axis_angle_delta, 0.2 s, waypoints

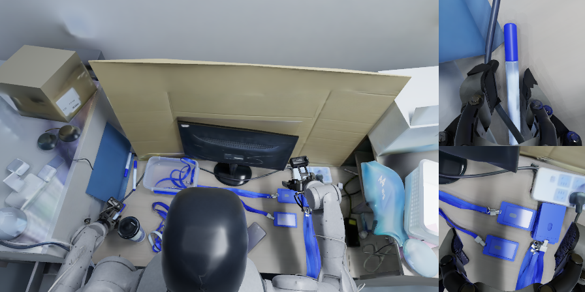R 464 -350 212, 57 15 -81, 26 -96 1, 121. L 300 464 17, 60 -4 -80, -43 -86 -28, 27. Camera 2 -38 1338, 47 3 -88, 7 -100 1

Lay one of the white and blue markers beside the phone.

left position: 0.1 0.0 -0.4; rotation: -0.18 -0.38 0.91 0.1; gripper: 2.2
